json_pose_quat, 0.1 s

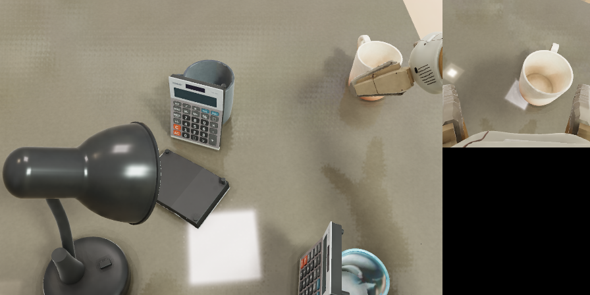R 704 -311 124, 68 29 -68, 46 -89 8, 141. Camera 159 32 671, 59 -6 -81, -10 -100 0
{"arm": {"position": [0.704, -0.311, 0.124], "rotation": [0.060, -0.886, -0.232, -0.398], "gripper": 0.141}}

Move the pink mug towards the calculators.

{"arm": {"position": [0.717, -0.318, 0.119], "rotation": [0.064, -0.884, -0.226, -0.403]}}
